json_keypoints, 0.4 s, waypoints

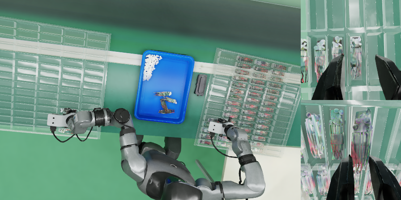R 256 -216 53, 4 7 -100, 96 26 6, 20. L 31 473 65, -13 51 -85, 97 23 -1, 37. Camera 341 302 991, -12 -17 -98, 39 -91 11
{"right": {"points": [251.1, -224.2, 172.3, 236.9, -221.1, 51.6, 275.2, -211.0, 53.8]}, "left": {"points": [46.6, 411.8, 166.9, 58.7, 479.6, 64.5, 3.0, 466.5, 65.3]}}

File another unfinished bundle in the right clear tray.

{"right": {"points": [250.6, -219.6, 172.0, 245.2, -211.9, 52.0, 264.4, -206.4, 53.1]}, "left": {"points": [46.3, 412.3, 166.9, 58.5, 479.7, 64.2, 2.2, 466.3, 65.0]}}
